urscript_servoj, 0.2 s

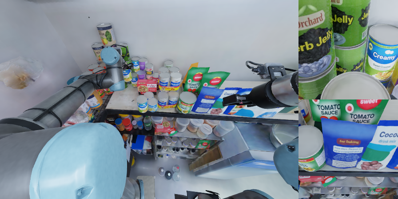R joints -72 -52 -113 -78 81 -165, 367 -317 260, 48 -2 -88, 0 -100 2, 88. L joints -77 -98 -100 -23 87 -178, 715 261 222, 75 12 -64, 16 -99 0, 73. Camera 76 1 596, 67 10 -74, 9 -99 -5
servoj([-1.2559, -0.9153, -1.9703, -1.3571, 1.4077, -2.8719]) # right
rq_move(0) # right
servoj([-1.3470, -1.7039, -1.7407, -0.3973, 1.5252, -3.1010]) # left
rq_move(41) # left

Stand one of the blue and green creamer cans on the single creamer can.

servoj([-1.3671, -1.7254, -1.6761, -0.4381, 1.5432, -3.1168]) # left
rq_move(157) # left
